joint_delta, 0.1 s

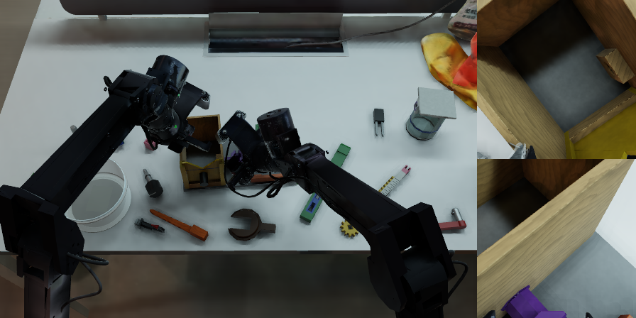R joints 29 125 95 -14 -17 -18, 476 35 58, 41 59 -70, 82 -57 0, 45. L joints -18 124 118 -66 1 8, 465 149 117, 25 -11 -96, -44 -90 -1, 0. Camera -4 -5 852, 51 4 -86, 6 -100 0

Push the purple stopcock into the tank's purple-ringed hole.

R495499496489509499501 L499508503495502499500
